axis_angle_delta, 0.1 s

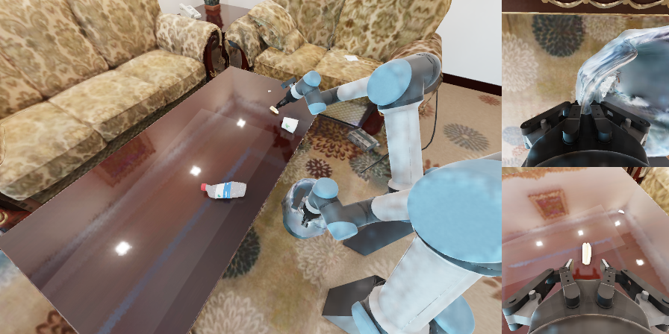R 759 -499 583, 55 -18 -82, -30 -95 1, 56. L 360 52 453, 1 0 -100, 0 -100 0, 6. Camera 408 473 1297, 30 -52 -80, -86 -51 1

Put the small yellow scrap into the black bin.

right position: 0.5 -0.1 -1.1; rotation: 0.40 -0.58 -0.71 0.5; gripper: 5.7
left position: 0.0 0.0 0.0; gripper: 0.0
